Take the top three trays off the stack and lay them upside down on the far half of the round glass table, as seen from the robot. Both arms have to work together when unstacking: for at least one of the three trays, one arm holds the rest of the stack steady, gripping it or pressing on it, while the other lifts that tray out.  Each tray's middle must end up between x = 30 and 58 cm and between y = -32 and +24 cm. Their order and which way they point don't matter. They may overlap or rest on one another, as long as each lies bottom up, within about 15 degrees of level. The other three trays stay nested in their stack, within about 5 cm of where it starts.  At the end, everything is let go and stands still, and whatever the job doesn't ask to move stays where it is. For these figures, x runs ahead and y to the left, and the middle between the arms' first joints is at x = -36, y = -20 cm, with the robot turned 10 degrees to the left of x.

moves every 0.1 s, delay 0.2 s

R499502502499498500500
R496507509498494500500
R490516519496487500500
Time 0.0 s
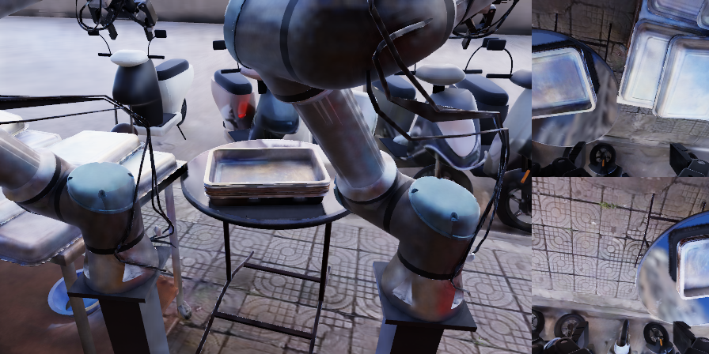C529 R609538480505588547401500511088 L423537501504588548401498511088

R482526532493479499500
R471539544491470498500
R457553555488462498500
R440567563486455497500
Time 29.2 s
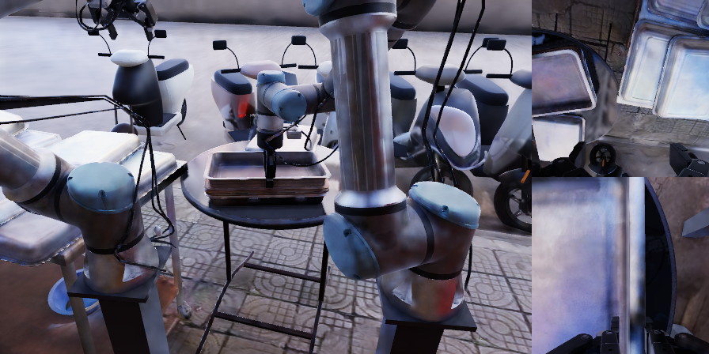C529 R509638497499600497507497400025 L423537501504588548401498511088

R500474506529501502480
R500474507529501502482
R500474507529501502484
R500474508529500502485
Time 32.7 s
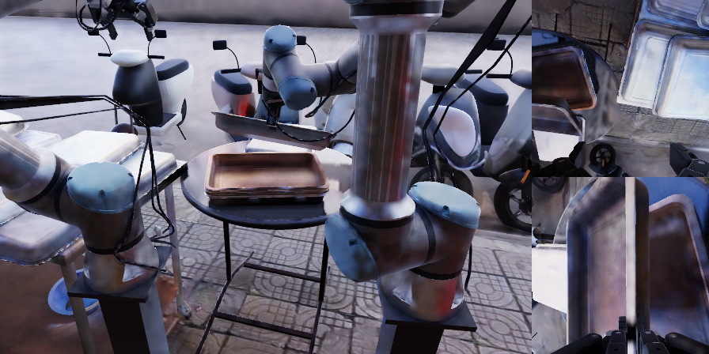C529 R513593521497586550472548417011 L423537501504588548401498511088

R539406533495531516490
R542404524495531516490
R546397517495533516490
R547396510495533516490
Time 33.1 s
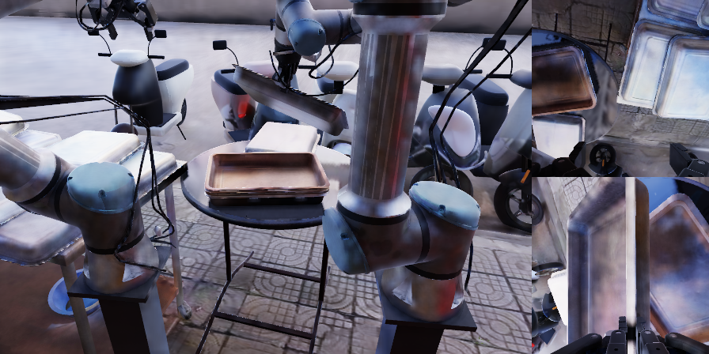C529 R521572531498588547447539425011 L423537501504588548401498511088

R544403502495531515490
R538418497496526513490
R529439494497520510490
R519460495498513506490
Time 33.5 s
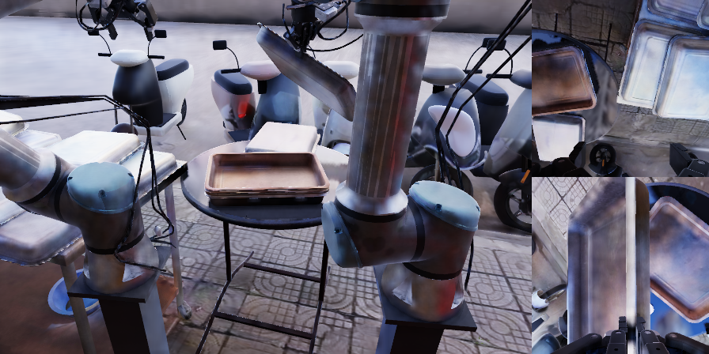C529 R533545534499590543422526443011 L423537501504588548401498511088

R511477497499508503490
R505488498499504502490
R503495499
R501498500
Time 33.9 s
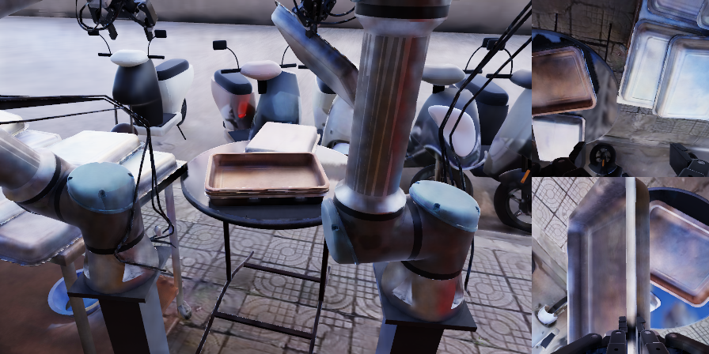C529 R538536533499591542415521451011 L423537501504588548401498511088

hold
hold
R499501503
R495505512499501504490
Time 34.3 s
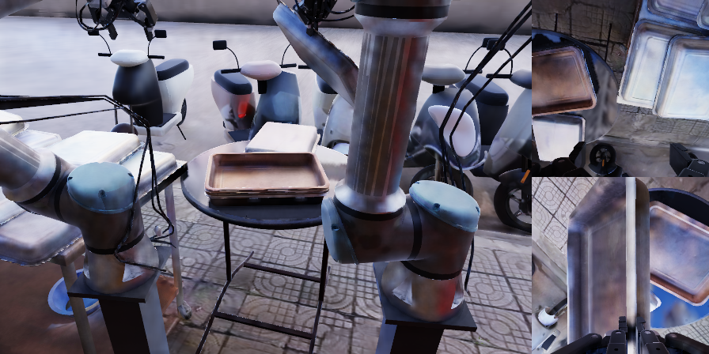C529 R538535533499591541415521452011 L423537501504588548401498511088

R488511526497502509490
R480518543495503515490
R473526561493505521490
R467534577490506527490
R464542591488508533490
